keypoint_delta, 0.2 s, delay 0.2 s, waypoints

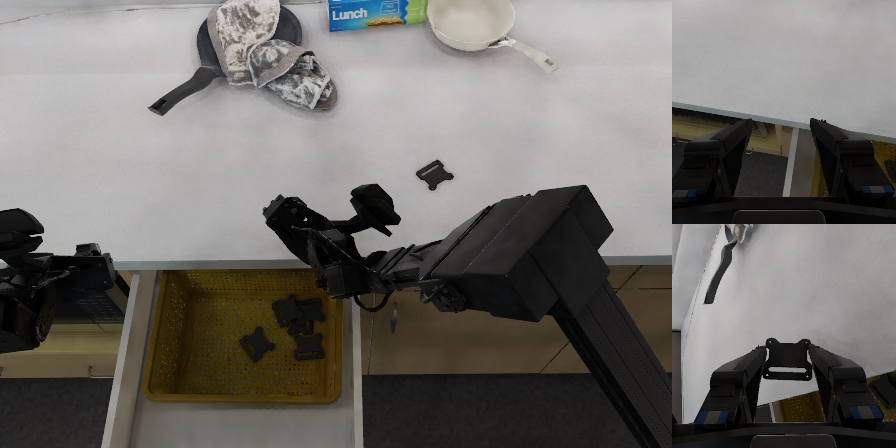R -91 777 465, -39 53 75, 62 76 -21, 44. L -378 732 379, -13 62 78, 98 0 17, 59. Camera 845, -2 87 50, 100 2 0

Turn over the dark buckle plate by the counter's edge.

R503503500549513517449493477 L500500500506501501497501500
